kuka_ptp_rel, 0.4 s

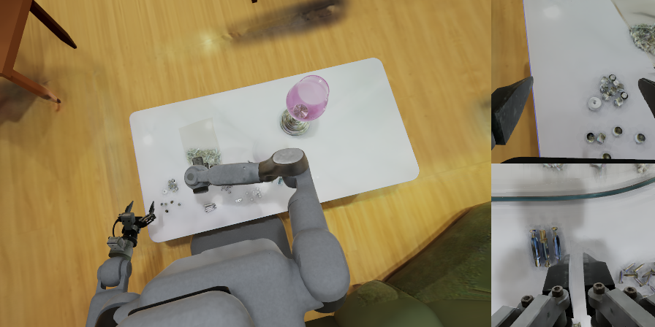R joints -13 79 -66 77 135 -12 69, 322 57 37, 0 0 -100, 1 -100 0, 13. L joints 117 -54 -44 -114 -29 4 10, 294 335 183, 78 -20 -59, -24 -97 2, 88. Camera 193 -97 1232, 15 -3 -99, -23 -97 0

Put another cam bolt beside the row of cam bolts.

R: PTP_REL {A1 1.24, A2 -6.88, A3 -0.27, A4 4.74, A5 -0.55, A6 -2.22, A7 -1.73}
R: GRIP(12.2)
